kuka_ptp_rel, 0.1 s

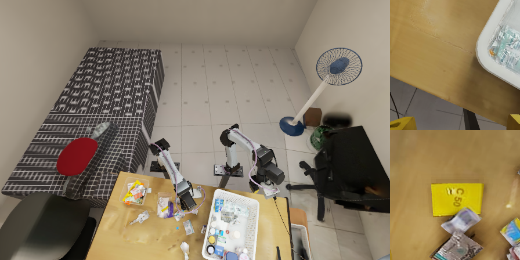R joints 36 94 67 -62 -5 -69, 225 -51 75, -3 8 -100, 96 26 -1, 91. L joints 38 68 85 -84 8 16, 198 354 265, 40 14 -91, 33 -94 0, 55. Camera 482 18 1269, -54 -3 -84, -6 100 0

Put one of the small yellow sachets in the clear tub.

R: PTP_REL {A1 0.53, A2 0.72, A3 -2.09, A4 2.90, A5 0.27, A6 1.00}
R: GRIP(84.3)
L: GRIP(55.3)
